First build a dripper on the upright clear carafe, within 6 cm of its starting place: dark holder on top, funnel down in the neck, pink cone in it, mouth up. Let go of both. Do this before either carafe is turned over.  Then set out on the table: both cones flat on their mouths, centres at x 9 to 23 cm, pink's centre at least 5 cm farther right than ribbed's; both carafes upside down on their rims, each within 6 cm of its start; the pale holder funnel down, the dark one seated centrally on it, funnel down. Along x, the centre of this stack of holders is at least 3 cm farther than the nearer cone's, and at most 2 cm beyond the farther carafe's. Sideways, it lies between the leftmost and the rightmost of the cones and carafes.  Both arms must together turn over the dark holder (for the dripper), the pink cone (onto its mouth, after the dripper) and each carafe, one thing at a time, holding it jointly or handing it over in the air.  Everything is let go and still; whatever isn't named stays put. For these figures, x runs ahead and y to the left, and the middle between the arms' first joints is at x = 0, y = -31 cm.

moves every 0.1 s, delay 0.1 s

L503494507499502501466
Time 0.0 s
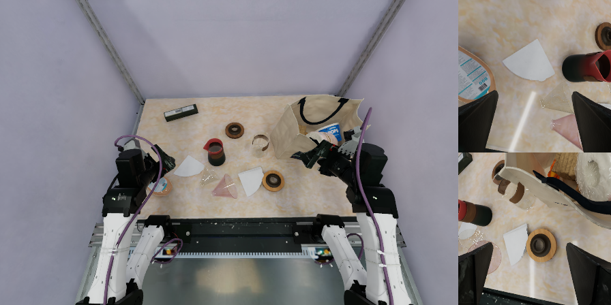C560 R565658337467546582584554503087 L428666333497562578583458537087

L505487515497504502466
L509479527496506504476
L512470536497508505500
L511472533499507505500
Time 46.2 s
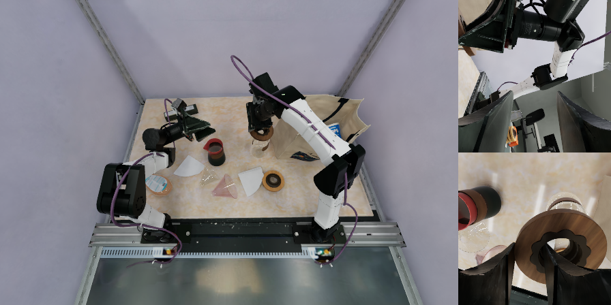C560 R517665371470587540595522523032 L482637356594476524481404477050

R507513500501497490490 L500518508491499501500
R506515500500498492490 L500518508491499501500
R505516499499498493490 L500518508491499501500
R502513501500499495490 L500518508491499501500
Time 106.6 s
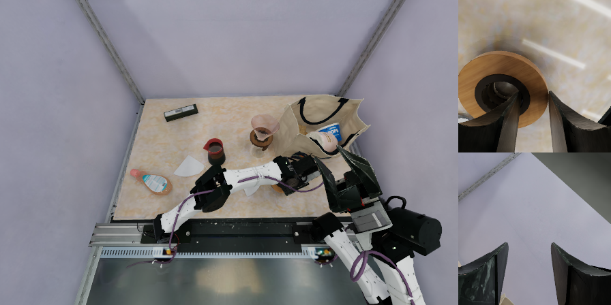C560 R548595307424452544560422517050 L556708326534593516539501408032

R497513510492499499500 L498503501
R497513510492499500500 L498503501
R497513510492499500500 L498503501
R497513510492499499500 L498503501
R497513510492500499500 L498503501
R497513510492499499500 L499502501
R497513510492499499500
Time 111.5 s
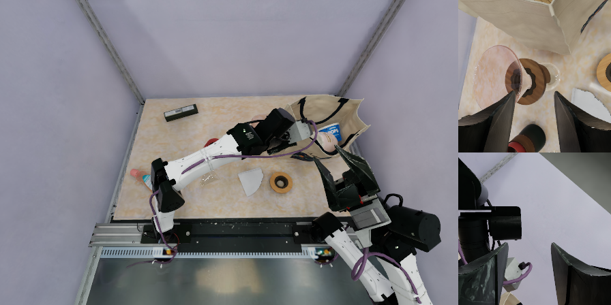C560 R548597308424454546560423521050 L538651356551564557534546418045

R497507505497499499500 L500488508504500495500
R497507505497499499500 L500485505503500495500
R497507505497500499500 L501480502503500494500
R497507505497500499500 L501481500503500494500
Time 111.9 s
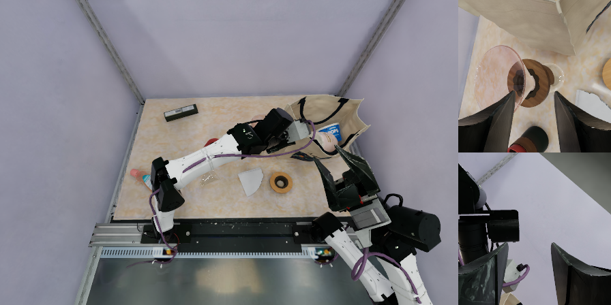C560 R548597308424454546560423521050 L538652358550564558534548419045

R497507505497500499500 L501481500503500494500
R497507505497499499500 L501482500503500494500
R497507505497499499500 L500481500502500495500
R497507505497499499500 L500481500502500495500
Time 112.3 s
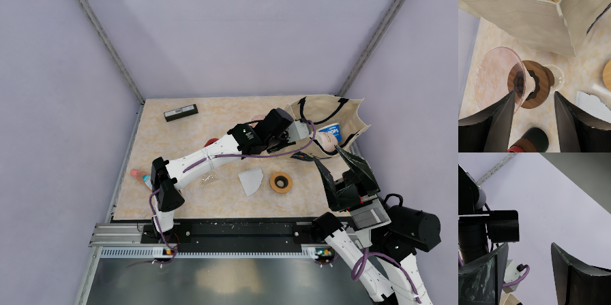C560 R548597308424454546560423521050 L538652358551563558534548419045

R497507505497500499500 L499480499502500495500
R497507505497500499500 L500480499502500495500
R497507505497500499500 L499480499502500495500
R497507505497499499500 L499480499502500495500
R497506505497499499500 L499480499502500495500
R497507505497499499500 L500480499502500495500
R497507505497499499500 L500480499502500495500
R497507505497500499500 L499481499502500495500
R497507505497500499500 L499480499502500495500
R497507505497500499500 L500481499502500495500
R497507505497499499500 L500481499502500495500
R497507505497499499500 L500481499502500495500
R497507505497499499500 L500481499502500495500
R497506505497499499500 L500481499502500495500
R497507505497500499500 L500482500502500495500
R497506505497500499500 L501485500502500496500
R497507505497500499500 L502491501501500497500
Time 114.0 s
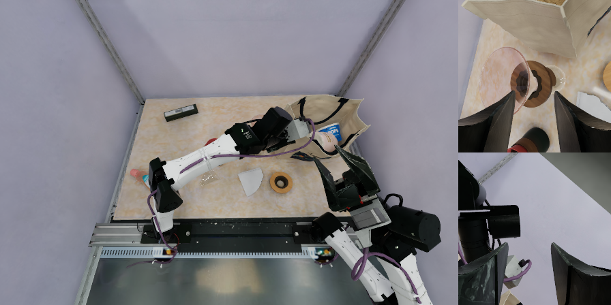C560 R548597308424454546560423521050 L538649358552561559535548420045

R497507505497499499500 L502496501
R497506505497499499500 L503498501
R497506505497499499500 L503498501
R497506504497499499500 L503499503498500500494
R497506505497499499500 L503501506496500502494
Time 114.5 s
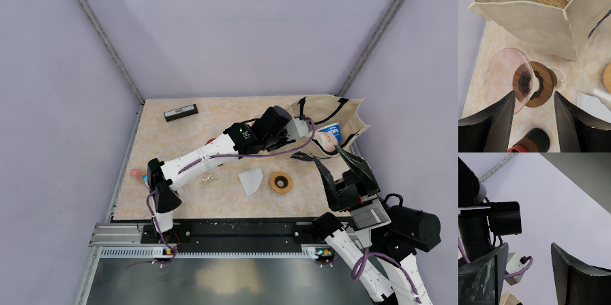C560 R548597308424454546560423521050 L538648358553560560536548420045

R497506505497499499500 L504503508495500504495
R497506505497500499500 L504515509493500507500
R498506505497500499500 L504532508490501511500
R498506505497500499500 L503542505487502513500
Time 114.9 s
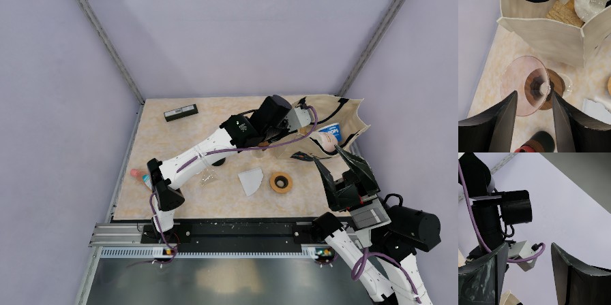C560 R548597308424454546560423521050 L538639361554557562539548421040

R497506505497500499500 L503540505487502513500
R497506505497500499500 L502535504488502512500
R498506505497500499500 L501533502490502510500
R497506504497499499500 L500536500491501509500
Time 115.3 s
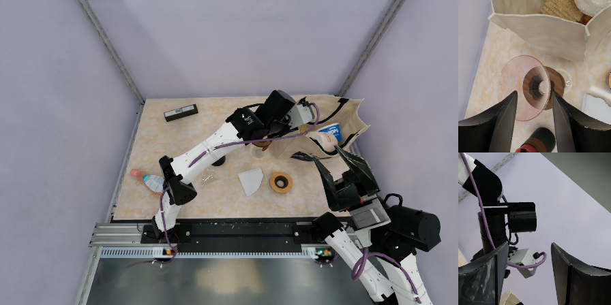C560 R548597308424454546560423521050 L539642364551564558536546418040

R497506504497499499500 L500538499492501508500
R497505504 L502537501493501507500
R498505504 L503539502494501506500
R498505504 L503540503494501506500
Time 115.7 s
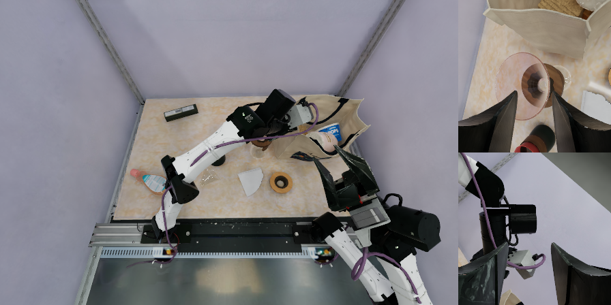C560 R548597308424454546560423521050 L538645364549567556534544417040

R498505504 L503538504495501505500
R498504504 L504528505496501503500
R498504504 L505523505497501501500
R498504504 L505522505497502501500
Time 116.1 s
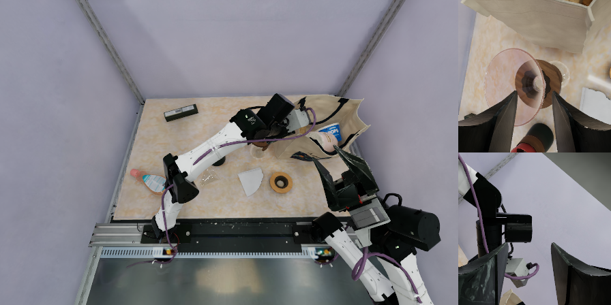C560 R548597308424454546560423522050 L538651365547569555533543416040

R499504504 L504525505497502502500
R499504504 L503523504497502502500
R499504504 L503519503498502502500
R498504504 L504516501498502501500
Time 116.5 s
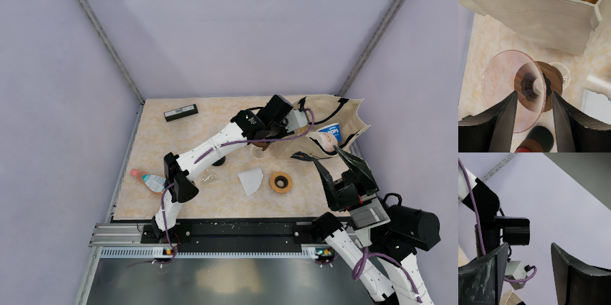C560 R548598308424455547560423522050 L538654367547570554533543416040

R498503504 L504514500498502501500
R498503504 L503513499498502501500
R499503504 L502512499497501502500
R499503504 L502512498497501502500
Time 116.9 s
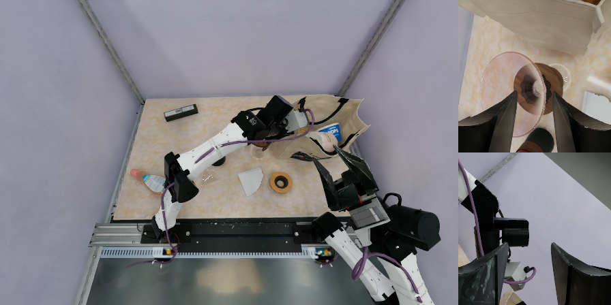C560 R548598309424455547560423522050 L538655367547569554533543416040

R498503504 L501511498497501502500
R499503503 L501511498497501502500
R498503503 L502511498497501502500
R498503503 L501511498497501502500
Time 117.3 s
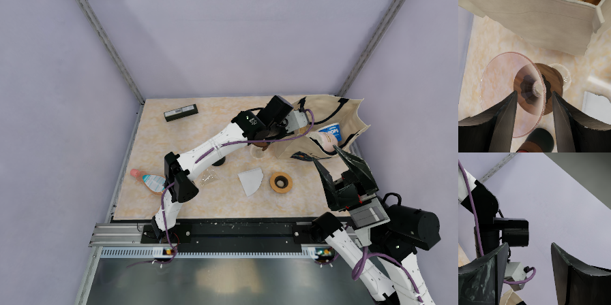C560 R548598309424455547560423522050 L538655367547569554533543416040

R499502503 L501511498497501502500
R499502503 L502511498497502502500
R499502503 L502511498497502502500
R499502503 L501511498497501502500
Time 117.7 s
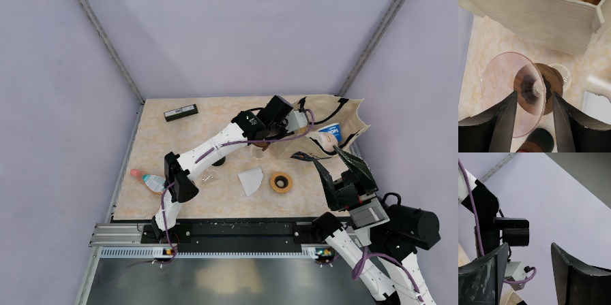C560 R548598309424455547560423523050 L538655367547569554533543416040

R499502503 L501511498497501502500
R499502503 L501511498497501502500
R499502503 L501511498497501502500
R499502503 L501511499497501502500
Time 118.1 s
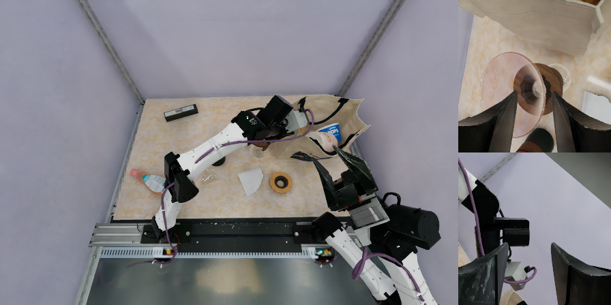C560 R548598309424455547560423523050 L538655367547569554533543416040

R499502503 L501511499498501502500
R499502503 L501511499498501502500
R499501502 L501511499498501502500
R499501502 L501511499
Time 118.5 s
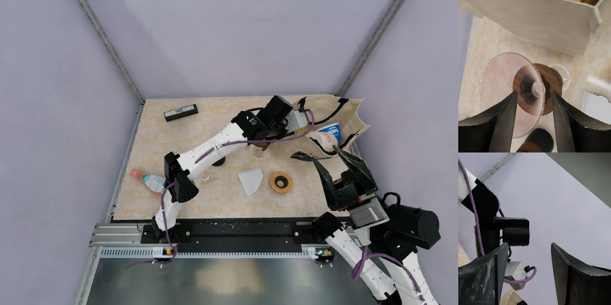C560 R548598309424455547560423523050 L539655367547570554533543416040

R499501502 L501511499
L501511499
L500511499
L500511500
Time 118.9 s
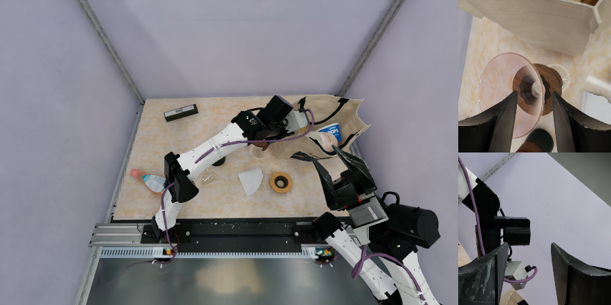C560 R548598309424456547559423523050 L539655367548570554533543416040

L500511500
L500511499
L500511499
L500511500
L500511500
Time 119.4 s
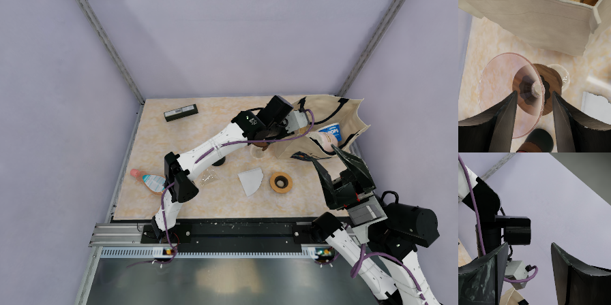C560 R548599310424456548559423523050 L539655367548570554533542416040

L500511499
L500511500
L500511500
L500511500
L500511500
L500511500
L500510500
L500510500
L500510499
L500510500
L500511499
L500510500
L500510500
L500510500
L500510499
L500510500
L500510500
L500510500
L500510500
L500510499
L500510500
L500510500
L500510500
L500510500
L501512500498500502500
L502515500497500503500
L502518500497500503500
L502517500497500503500
L502518500497500503500
L502520500496500504500
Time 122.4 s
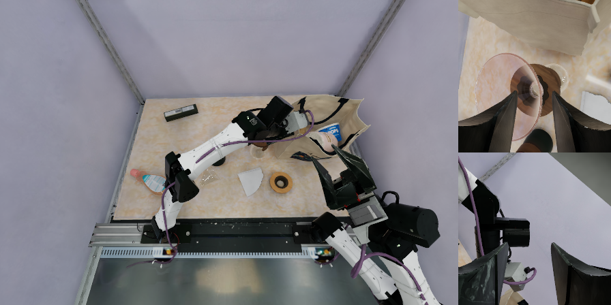C560 R548599310424456548559423523050 L539656367548570553532542415040

L503523501496500504500
L503522501496500504500
L502516500497500503500
L501510500
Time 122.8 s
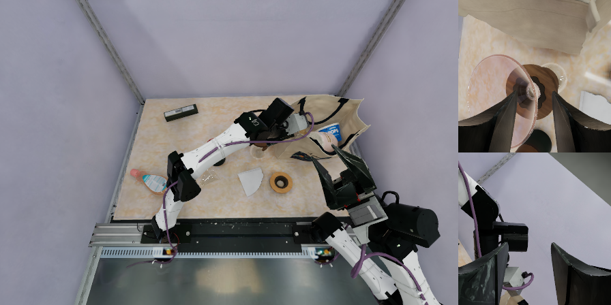C560 R548599310424456548559423523050 L539660367546573551531541414040

L501507500
L501507500
L501507500
L501507500
L501507500
L501507500
L501506500
L501506500
L501506500
L501506500
L501506500
L501505500
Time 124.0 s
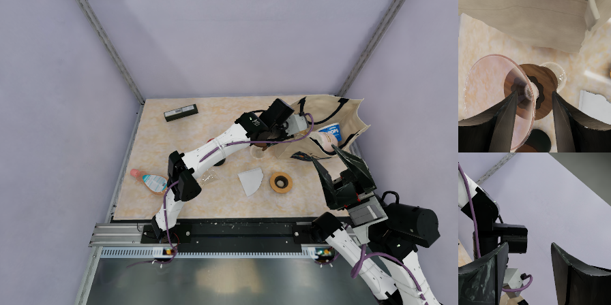C560 R548598310424456548559423523050 L539661367546573550530540414040

L501503500
L501502500
L501502500
L501502500
L501502500
L501502500
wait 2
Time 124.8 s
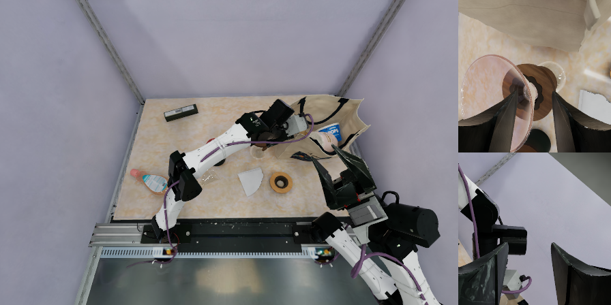C560 R548598310424456548559423523050 L539662367545574550530540413040

hold
L501498500
L501498500
hold
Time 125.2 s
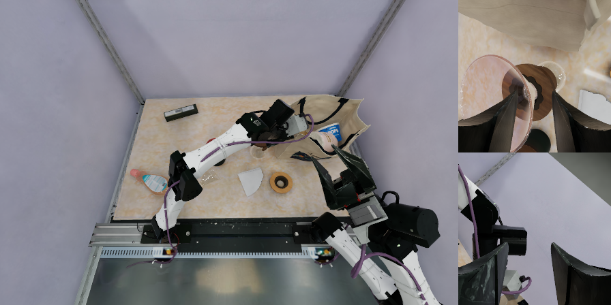C560 R548598310424456548559423523050 L539662367545574550530540413040

hold
hold
R502498502500502500500 L501500500500500499460
R505496504500504500500 L500500500500500500460
R508494507500508499500 L500500500500500500474
